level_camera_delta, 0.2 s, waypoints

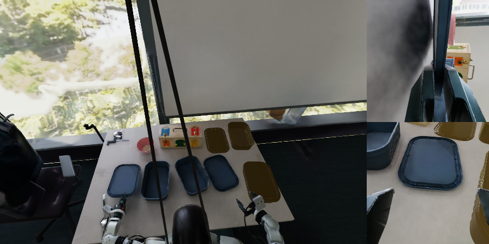R 305 885 297, -39 34 86, 91 0 41, 82. L -362 946 327, -1 26 97, 10 -96 26, 8. Camera 1007, -2 72 70, 100 2 0

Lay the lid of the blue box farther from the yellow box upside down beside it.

R500500500500501500499 L501497502501501500492
